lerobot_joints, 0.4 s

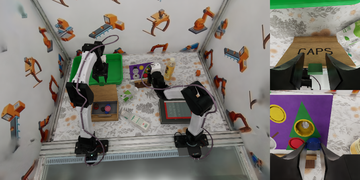R joints 32 104 49 39 24 7, 450 -101 108, 96 12 -25, 12 -99 0, 25. L joints -11 122 128 -91 -2 -9, 377 230 173, 7 0 -100, -2 -100 0, 44. Camera -193 27 950, 52 -1 -85, -5 -100 -2
{"right_j1.pos": 32.5, "right_j2.pos": 104.3, "right_j3.pos": 49.5, "right_j4.pos": 39.3, "right_j5.pos": 24.4, "right_j6.pos": 7.5, "right_grip.pos": 26, "left_j1.pos": -11.4, "left_j2.pos": 121.9, "left_j3.pos": 127.8, "left_j4.pos": -91.5, "left_j5.pos": -2.1, "left_j6.pos": -8.8, "left_grip.pos": 46}

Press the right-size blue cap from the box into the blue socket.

{"right_j1.pos": 32.2, "right_j2.pos": 104.7, "right_j3.pos": 49.9, "right_j4.pos": 38.1, "right_j5.pos": 24.0, "right_j6.pos": 8.2, "right_grip.pos": 21, "left_j1.pos": -11.4, "left_j2.pos": 121.9, "left_j3.pos": 127.8, "left_j4.pos": -91.5, "left_j5.pos": -2.1, "left_j6.pos": -8.8, "left_grip.pos": 47}
